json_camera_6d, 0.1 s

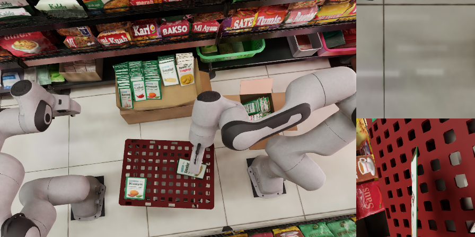R 71 162 858, -8 82 57, 25 -54 81, 2. L -518 -13 1025, 0 32 95, 99 -12 4, 78. Camera 1273, 0 -28 -96
{"right": {"position": [0.071, 0.162, 0.858], "rotation": [-0.965, -0.209, 0.158, 0.248, -0.538, 0.805], "gripper": 0.002}, "left": {"position": [-0.518, -0.013, 1.025], "rotation": [-0.129, -0.940, 0.316, 0.992, -0.123, 0.037], "gripper": 0.078}}

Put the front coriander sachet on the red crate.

{"right": {"position": [0.084, 0.203, 0.840], "rotation": [-0.994, -0.051, 0.100, 0.112, -0.502, 0.858], "gripper": 0.000}, "left": {"position": [-0.518, -0.013, 1.025], "rotation": [-0.128, -0.940, 0.316, 0.992, -0.123, 0.037], "gripper": 0.078}}
